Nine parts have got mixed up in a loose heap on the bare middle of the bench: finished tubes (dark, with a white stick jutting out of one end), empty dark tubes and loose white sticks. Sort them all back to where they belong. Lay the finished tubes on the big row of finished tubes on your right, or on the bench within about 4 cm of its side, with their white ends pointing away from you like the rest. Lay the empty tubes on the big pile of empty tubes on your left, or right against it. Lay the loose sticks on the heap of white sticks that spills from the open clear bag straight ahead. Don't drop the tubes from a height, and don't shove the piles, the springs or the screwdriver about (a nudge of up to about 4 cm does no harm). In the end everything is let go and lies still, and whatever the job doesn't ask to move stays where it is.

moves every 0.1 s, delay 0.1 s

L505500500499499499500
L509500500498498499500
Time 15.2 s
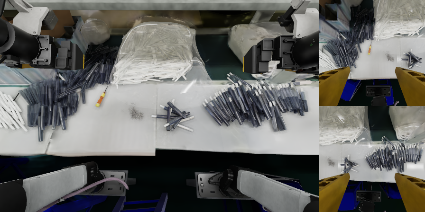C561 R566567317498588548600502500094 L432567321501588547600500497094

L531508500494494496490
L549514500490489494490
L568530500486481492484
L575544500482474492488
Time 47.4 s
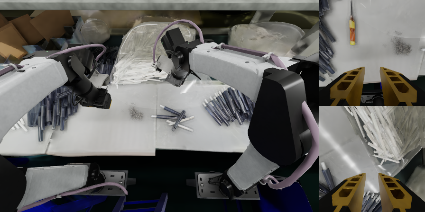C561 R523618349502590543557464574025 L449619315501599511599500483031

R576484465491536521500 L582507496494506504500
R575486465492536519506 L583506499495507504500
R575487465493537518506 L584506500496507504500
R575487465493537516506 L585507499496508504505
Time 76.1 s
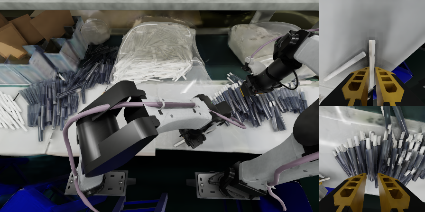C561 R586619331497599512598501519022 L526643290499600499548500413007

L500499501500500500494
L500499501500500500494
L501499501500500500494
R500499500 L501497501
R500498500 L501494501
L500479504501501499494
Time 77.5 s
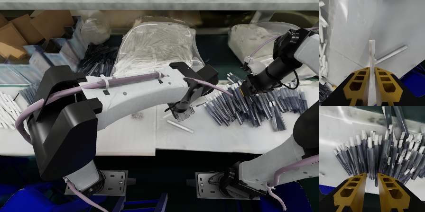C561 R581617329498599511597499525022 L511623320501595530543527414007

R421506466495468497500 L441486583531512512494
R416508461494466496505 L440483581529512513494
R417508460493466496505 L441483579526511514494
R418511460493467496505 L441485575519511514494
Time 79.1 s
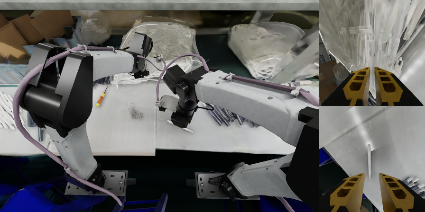C561 R519629306498600502542499591028 L474626376496575566517565426007

R503515490496501497500 L500493506
R503512492497501498500 L501495504
R501506496 L501497502
R500502499
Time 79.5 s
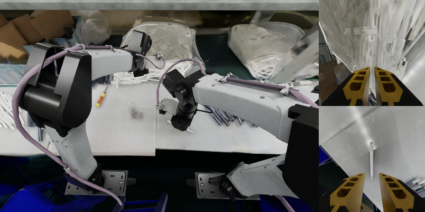C561 R519633304500600499543501590028 L474624377497574567517566427007

hold
hold
hold
R500509500 L500505499
R500517500 L500510499
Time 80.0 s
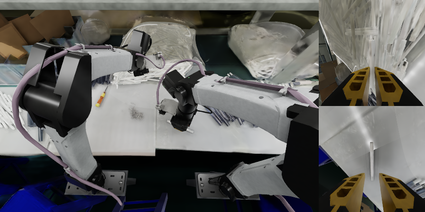C561 R519634304499600500544500590028 L475624378497574567517567427007

R501518499 L499514499500499500514
R502514498 L498520496
R501510499 L497519493497500501508
R501510500 L497518491496500502500
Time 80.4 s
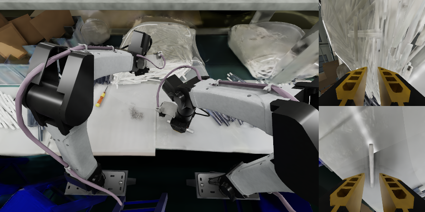C561 R519639304500600499544501590028 L475625380498572569518569430019

R501510499 L497513490496500502500
R501511499 L497509489497500502500
R501507499 L497497483497499501500
R501503500 L497485476497499501500
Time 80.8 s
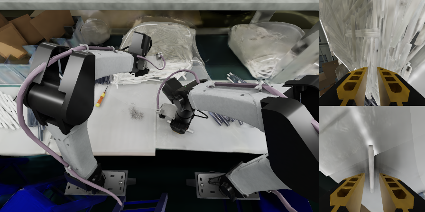C561 R519643304500600499544501590028 L475626379498573568518567428018

L498479477
L501474481
L501480487
L501489488
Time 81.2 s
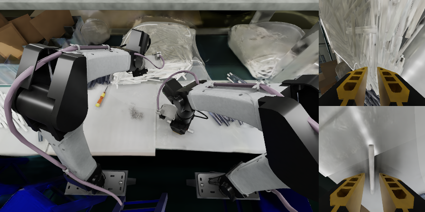C561 R519643304500600499544501590028 L474621375497574567518566427018

L501494489
L502495489
L502495490
L502494493
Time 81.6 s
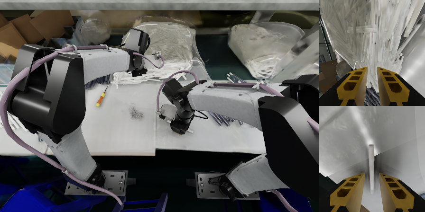C561 R519643304500600499544501590028 L474621374497575566518566427018

L502495496
L500498497
hold
hold
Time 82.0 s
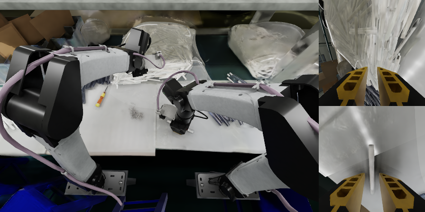C561 R519643304500600499544501590028 L474620373497574567519566428018

hold
hold
hold
R499499500500499500472 L497495497499499499500
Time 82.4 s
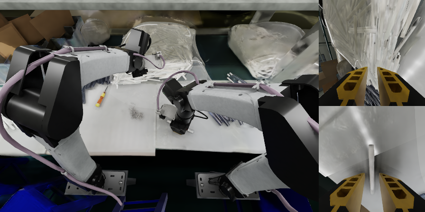C561 R519643304500600499544501590028 L474620373497574567519566428018

R499499500500499500472 L493490494498497497500
R500497501500500500492 L476483483495489489500
R500494501500500500494 L461479473492480482500
R499478504501499500494 L443484462488469474506
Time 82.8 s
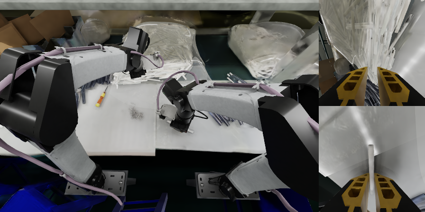C561 R519643304500600499543501590008 L468616365494579561527560424018

R497463509503498501494 L435491456486462469506
R492448532514494502494 L433500451485458468507
R487439553524489504494 L435503449484456468500
R486447574533483502494 L437503449484454471506
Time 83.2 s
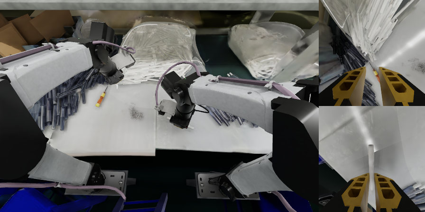C561 R517631311499600507538494592008 L443614347493591542571534439027

R489460585537480498494 L438502450485453473500
R493476591539479493494 L443501454487455478505
R495487591538479488494 L447500459488457481500
R497497587531479483494 L463498474492469487500
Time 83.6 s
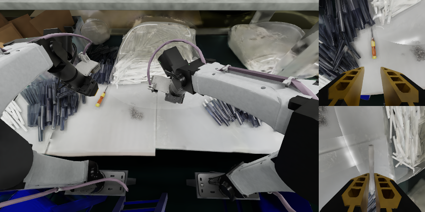C561 R509621342490586550521452585008 L422615326496598518598507479034

R498500585524480480494 L475495490498478491500
R498499579515482481494 L488495504502489494500
R496496575509483482494 L494497506502494495500
R497500553506487487494 L497498508502497496500
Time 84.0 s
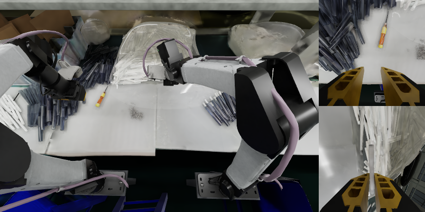C561 R507624369493576565496435576008 L416614322498599515600503496034

R498507534504491491494 L497498508502498497500
R500508515501495495494 L497498508502499497500
R500503509501497498494 L497498508502499497500
R501495507 L498500506501499497500
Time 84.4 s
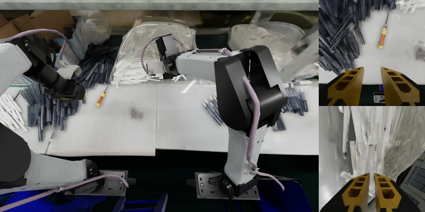C561 R506628376495576565485435574008 L416613323499599516600502498034

R501493507 L499502503
R501493507 L500502502
R501493506
R500494505
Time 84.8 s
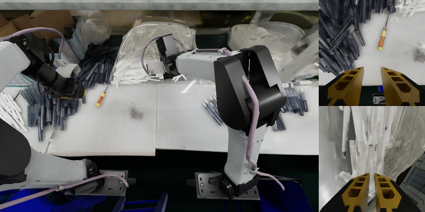C561 R507627377494575566484434573008 L416614324501599516600499498034

R500497503
R499498501
hold
hold
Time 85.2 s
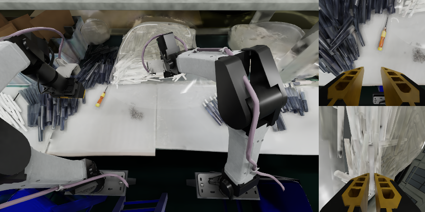C561 R507626377494574567485433573008 L416614324501599516600499498034

hold
R500504500
R500509500
R500514499499500500514
R501521496
R502521494497500499508
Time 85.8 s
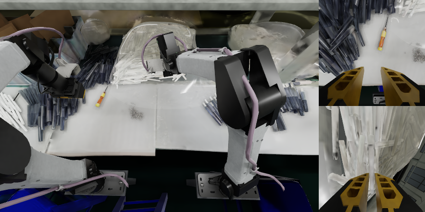C561 R506626379493572569486431571020 L416614324501599516600499498034

R503518493497500499500
R504516491496500499500
R504516491495500498500
R504516491495500498500
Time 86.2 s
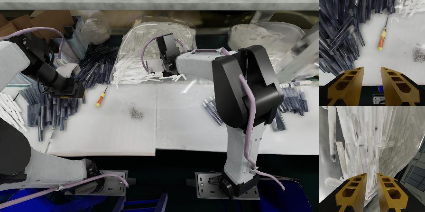C561 R505626380493571570486430570019 L416614324501599516600499498034

R504516491496501498500
R504513491496501498500
R503508494497501499500
R502490495
R503477495
